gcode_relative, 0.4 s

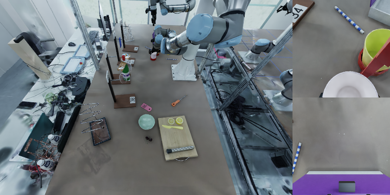R 348 -652 241, -12 3 -99, -29 -96 0, 55. L 344 -241 74, 13 -45 -89, -96 -28 0, 76. Camera 403 1107 996, 1 -59 -80, -100 -4 2

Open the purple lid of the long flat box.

T1 G91 G1 X0.0 Y0.0 Z0.0 A0.0 B0.0 C0.0 S54.4
T2 G91 G1 X0.0 Y0.4 Z0.0 A0.1 B-0.1 C-0.1 S87.6
